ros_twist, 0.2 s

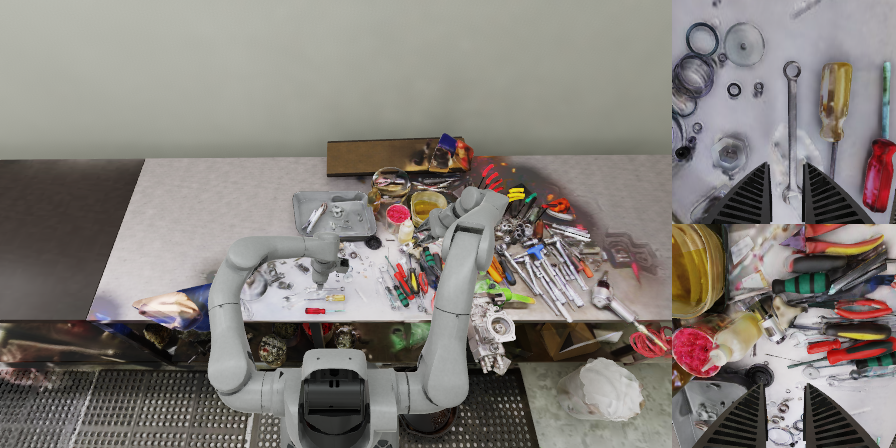R 585 -309 217, 16 35 -92, -98 -5 -19, 36. L 467 78 44, 0 13 -99, -100 -3 -1, 30. Camera -126 -15 1429, 53 2 -84, 1 -100 -2

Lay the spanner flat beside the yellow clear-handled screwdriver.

right_twist: {linear: {x: 0.000, y: 0.000, z: 0.000}, angular: {x: 0.00, y: 0.00, z: 0.00}}
right_gripper: {position: 0.037}
left_twist: {linear: {x: 0.000, y: 0.001, z: -0.034}, angular: {x: 0.00, y: 0.00, z: 0.00}}
left_gripper: {position: 0.032}
